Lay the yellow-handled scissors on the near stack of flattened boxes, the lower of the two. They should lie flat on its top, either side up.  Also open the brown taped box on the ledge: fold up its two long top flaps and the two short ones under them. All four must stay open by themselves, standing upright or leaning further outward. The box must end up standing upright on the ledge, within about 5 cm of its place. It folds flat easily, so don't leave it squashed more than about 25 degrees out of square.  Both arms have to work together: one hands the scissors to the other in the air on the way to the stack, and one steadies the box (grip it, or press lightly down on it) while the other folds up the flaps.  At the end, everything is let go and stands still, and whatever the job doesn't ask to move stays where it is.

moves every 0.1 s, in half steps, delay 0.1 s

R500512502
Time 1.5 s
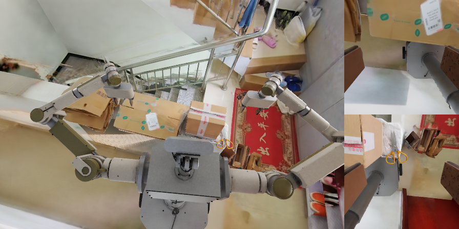C561 R617743390498600501599502488084 L432744404502600499599498490084

R501540506500498502500 L503504494
R503580508498496504500 L503504494
R504618504497496506500 L502502498
R503646494495494507500 L502502498
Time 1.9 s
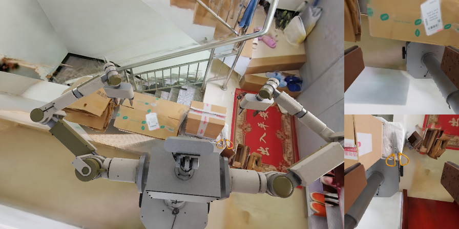C561 R617756392495600501599505490084 L432744404502600499599498490084

R504664480493492507500 L502502496
R505672463495490507500
R505670447495488507500
R504658433495488507500
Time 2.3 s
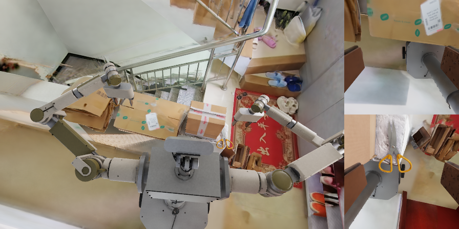C561 R618791388490599497599510498084 L432744404502600499599498490084

R501640430494490505500
R500612432494490503500
R499580442496492502500
R500546462
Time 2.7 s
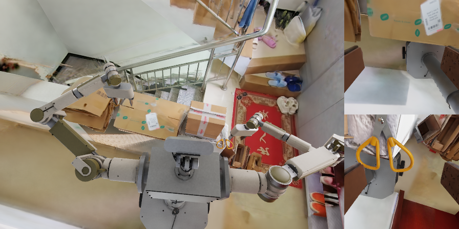C561 R618818375486599494599514506084 L432744404502600499599498490084

R501516486
hold
hold
hold
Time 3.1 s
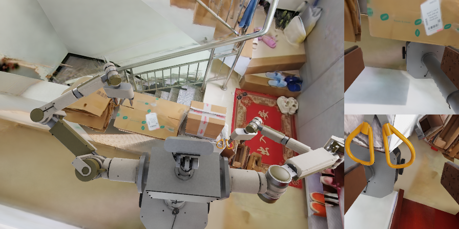C561 R618822371486599493599514506084 L432744404502600499599498490084

hold
R498510500502500500484
R494522503502500500484
R492526501502500500495
R492526501
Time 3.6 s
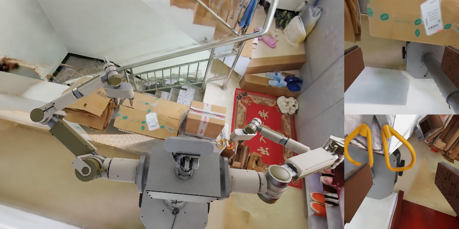C561 R617825372486599494599514507070 L432744404502600499599498490084

R494524499502500500500
R494522501
R496516498
R496514498502500500500
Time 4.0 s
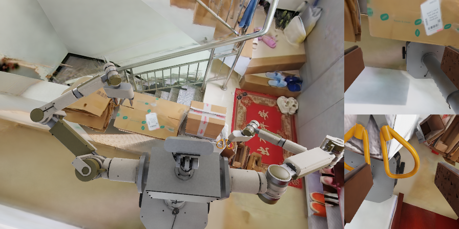C561 R616830372486599496599514507070 L432744404502600499599498490084

R496516500
R498516498
R496512500
R496512500502502500500
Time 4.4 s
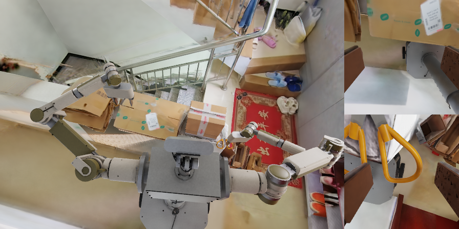C561 R615833372486599497599514507070 L432744404502600499599498490084

R498510500
R498510498
R498506500
R498506500
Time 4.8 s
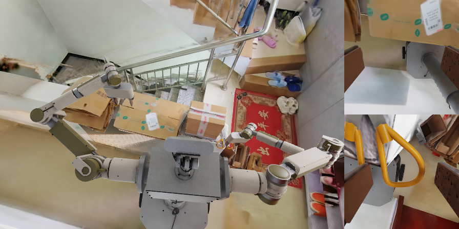C561 R615835372487599498599514506070 L432744404502600499599498490084

R500506500
R500506500
R498506500
R498506500
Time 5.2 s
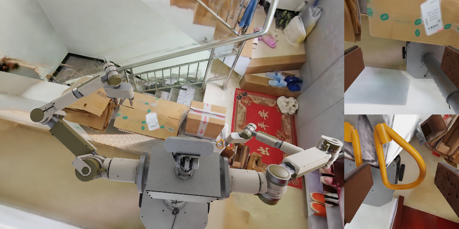C561 R615837372487599498599514506070 L432744404502600499599498490084

R500506500
R500504500
R498504500
R498504500
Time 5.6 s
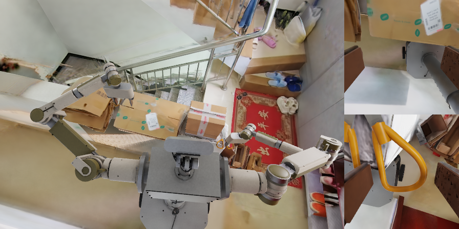C561 R614838372487599498599514506070 L432744404502600499599498490084

R498504500
R500504500
R500504500
R498504500
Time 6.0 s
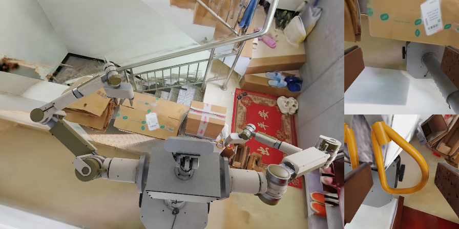C561 R614839372487599498599514506070 L432744404502600499599498490084

R498504500
R498504500
R500502500502500500500
hold
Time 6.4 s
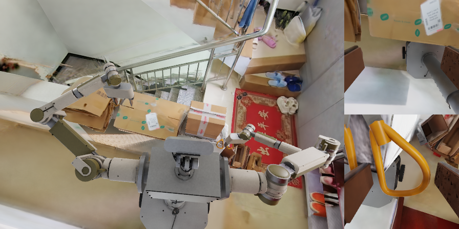C561 R614840372487599498599514507070 L432744404502600499599498490084

hold
hold
hold
R500500500500500500460
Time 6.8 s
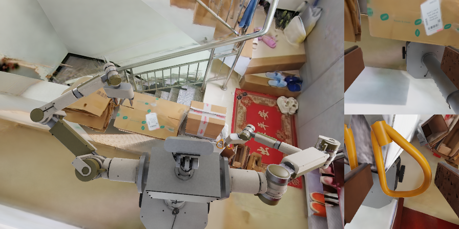C561 R614840372486599498599514507070 L432744404502600499599498490084

R500500500500500500460
R500500500500500500460
R502500500500500500460
R502500500500500500460
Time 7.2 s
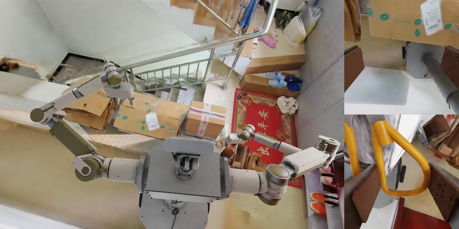C561 R613840372486599499599515507049 L432744404502600499599498490084

hold
R500500500
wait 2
R503458508
R503414514
R502398522
R504398524
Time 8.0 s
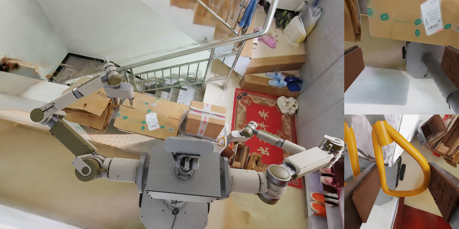C561 R614829374486599498599514506049 L432744404502600499599498490084

R504400526
R504398526
R504398526
R504398526
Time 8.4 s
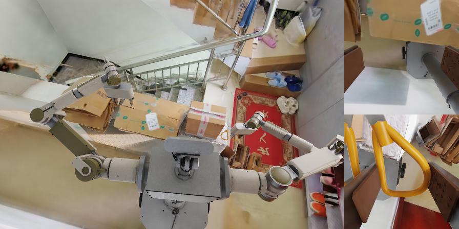C561 R615807378486599498599514506049 L432744404502600499599498490084

R504398526
R502398526
R502400526
R500402524
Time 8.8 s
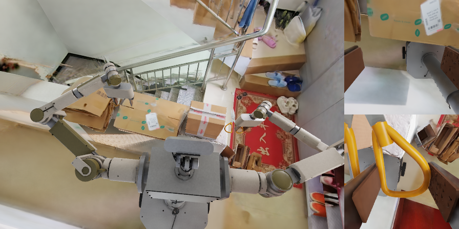C561 R616786382486599498599514506049 L432744404502600499599498490084

R482408524502496500490
R466416525502494500490
R442428524502490500490
R424436523502486500490
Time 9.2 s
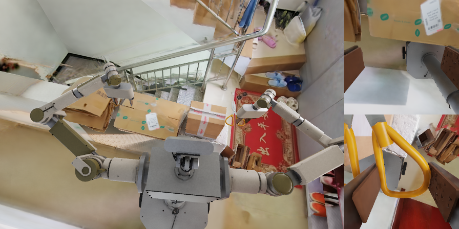C561 R611767387486599498599514509049 L432744404502600499599498490084

R451464513502490500490
R486492503
hold
hold
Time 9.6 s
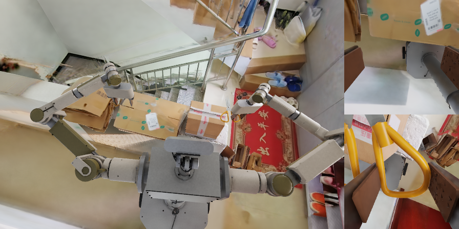C561 R603761389486599498598514515049 L432744404502600499599498490084

R490500503
R463500510500496500490
R427502517500490498490
R396504522500486498490
R365506517500482498490
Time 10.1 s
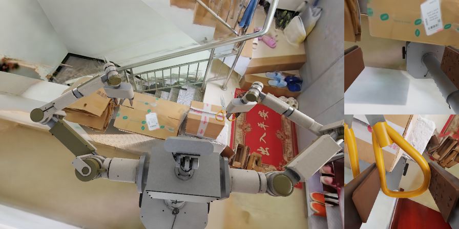C561 R593761392487599497597513519049 L432744404502600499599498490084

R346510506500480498490
R333512494500478500490
R327514478500478500490
R332516466500480498490
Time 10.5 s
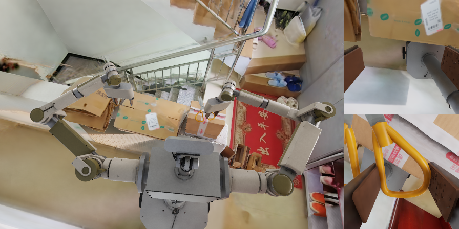C561 R560763393488599496594512532049 L432744404502600499599498490084

R345518454500480498490
R369516450500484500490
R404512457500488500490
R443508473500492500490
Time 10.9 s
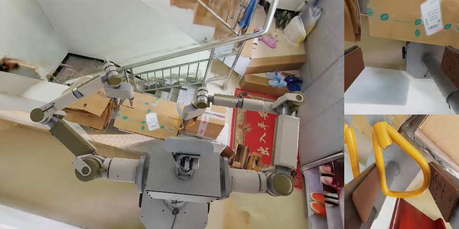C561 R530766384489599494589512543049 L432744404502600499599498490084

R479504490
R496502496
R500500500
hold
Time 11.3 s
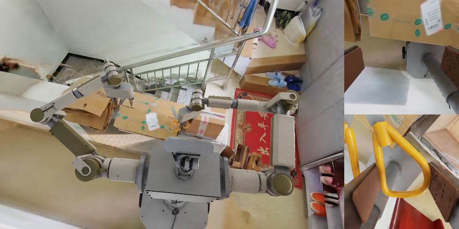C561 R525767382490599494588512545049 L432744404502600499599498490084

hold
L510500503498498500500
L539502510496492498500
L578506517492484497500
L612512518487480495500
L642516515486476495500
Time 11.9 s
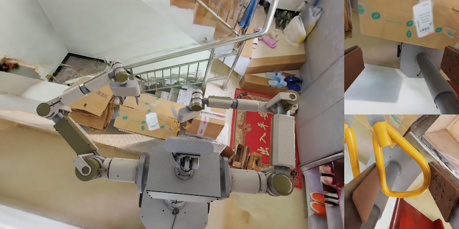C561 R525767382490599494588512545049 L444744407504600495600496499084

L663522505482472498500
L674528490480472500500
L674530476480472500500
L663530465480476502500
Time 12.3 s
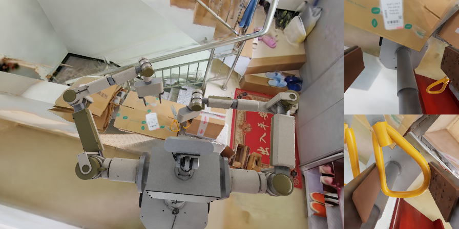C561 R525767382490599494588512545049 L479749407509598483597495523084

L641526461482480502500
L609522462486484501500
L564514474492490503500
L523506490
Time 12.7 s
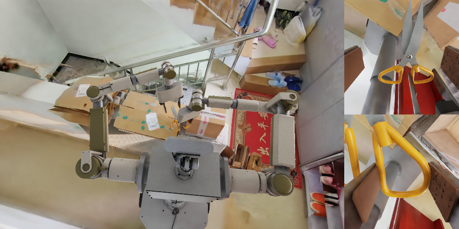C561 R525767382490599494588512545049 L506754400512596473592499538084

L506500497
hold
hold
hold
L500510496500500500462
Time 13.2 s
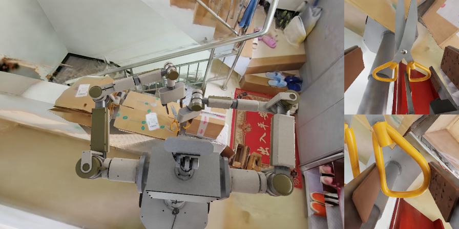C561 R525767382490599494588512545049 L508754399512595472592500539084

L501516494500502500462
L503516494500502500483
L503514494
L501514494
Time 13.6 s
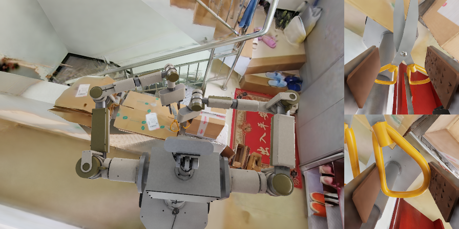C561 R525767382490599494588512545049 L508757398512595472592500538047

L502512496
L502510496
L502510496
L502510496
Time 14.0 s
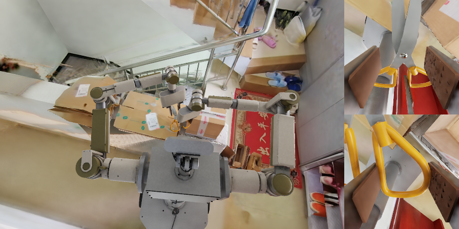C561 R525767382490599494588512545049 L509760397512595472592500538046

L502508496
L500508498
L500506498
L502506498
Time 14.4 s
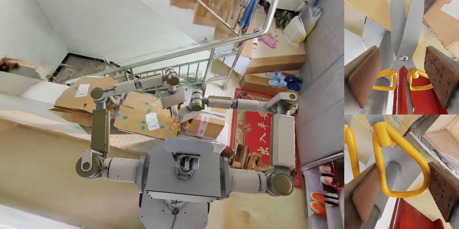C561 R525767382490599494588512545049 L509761396511595472592500538046

L502506498
L500506498
L500504498
L500504498
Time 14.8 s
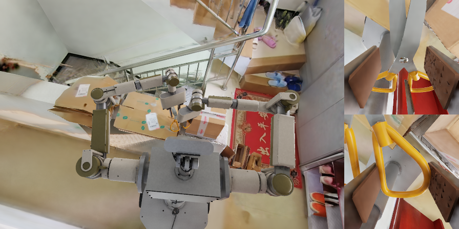C561 R525767382490599494588512545049 L509763396511595472592500538046

L500504500
L500504500
L502504498
L502504498
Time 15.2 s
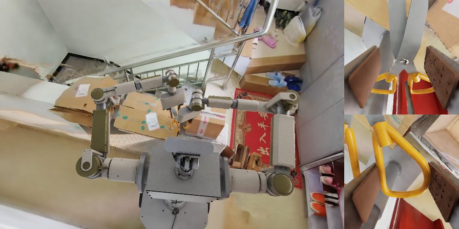C561 R525767382490599494588512545049 L509763396512595472592500538046

L500506498
L500506498
L502504498
hold
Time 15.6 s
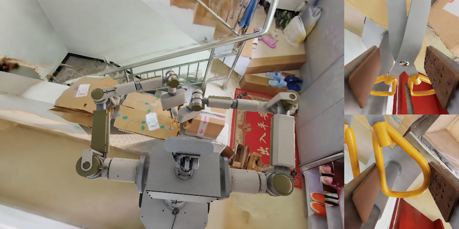C561 R525767382490599494588512545049 L510765395512595472592500538046

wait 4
L500500500500500500494
L500500500500500500494
L500500500500500500488
L500500500500500500488
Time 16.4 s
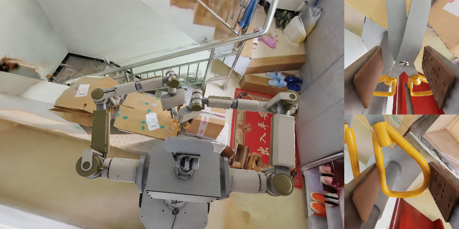C561 R525767382489599494588512545049 L510765395512595472592500538038

L500500500500500500488
L500500500500500500488
L500500500502502500488
L500500500500502500494
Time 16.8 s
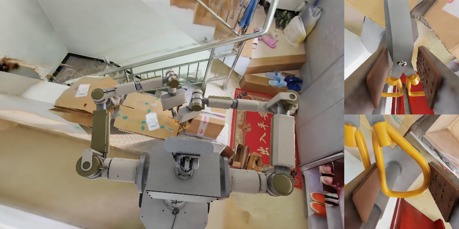C561 R524767382489599494589512545049 L510765395512595473592500539029

L500500500500500500494
L500500500502500500494
L500500500500500500504
hold
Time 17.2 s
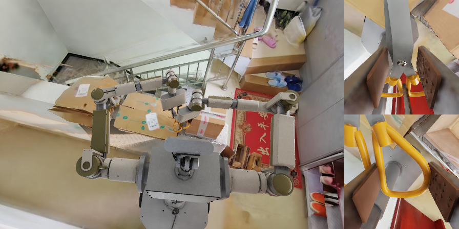C561 R524767381489599494588513545049 L510765395512596473592500539030

hold
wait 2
R506500495500500500514
R511500493500500500510
R513500487
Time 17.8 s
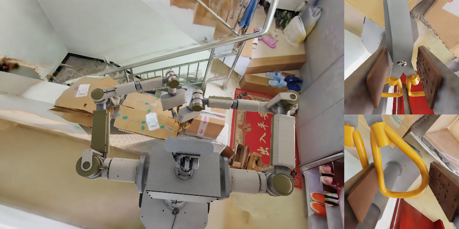C561 R525767381489599494588512545058 L510765395512595472592500538030

R512500477
R512500473
R512500475
R510500477
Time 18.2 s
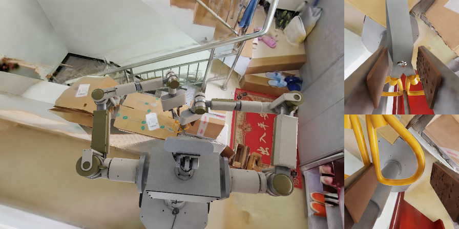C561 R527767377489599495588512546060 L510766394512595472592500538029

R524488478498508498500
R536476477498516498500
R546460494500528498500
R551448509498536496500
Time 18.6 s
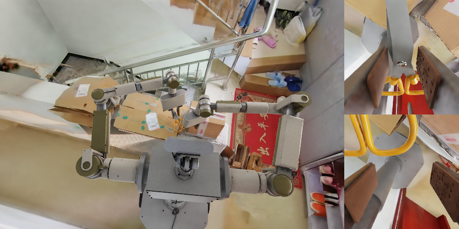C561 R533763372490599494592512538059 L510766395512595472592500539029

R529468509500520498500
R506490503
hold
hold
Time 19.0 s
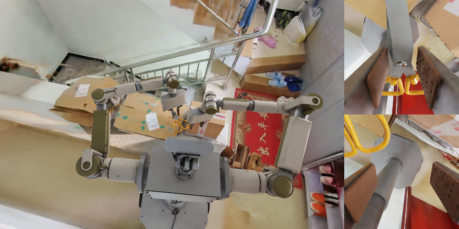C561 R539758373490599495596511526059 L510766395512595472592500539029

hold
L498504504500502500500
L500516516500506498500
L499532530500510498500
L496546541500512498500
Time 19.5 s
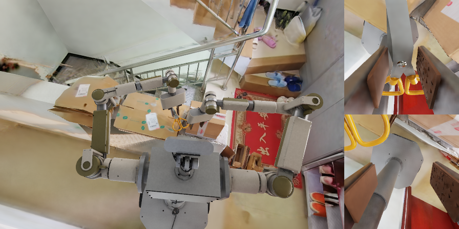C561 R539758373490599495596511526059 L509767398512595473593499536029

L493560549498516496500
L485574552496518498500
L479586550496520500500
L472594543496522500500
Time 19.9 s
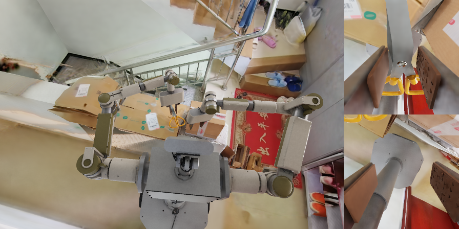C561 R539758373490599495596511526059 L506781409509595470597498522029

L465598533494520501500
L460598526492520501500
L457594518492520501500
L459582508492518503500
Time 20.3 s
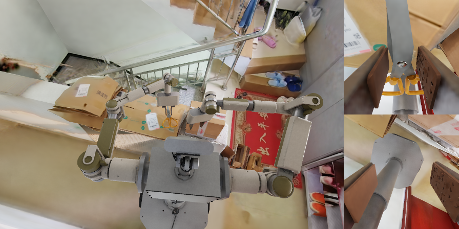C561 R539758373490599495596511526059 L498802417503594465600499505029

L464568501494514503500
L474552498494510501500
L484530498496506500500
L496510498
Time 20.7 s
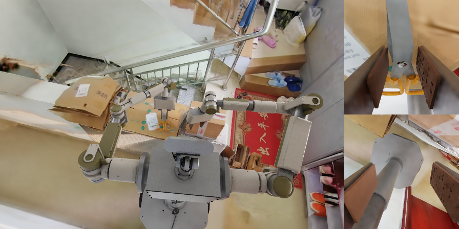C561 R539758373490599495596511526059 L490816418498592460600500495029

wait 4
L500504500
L500504500
L500504498
L500504500
L500506500
L500506500
hold
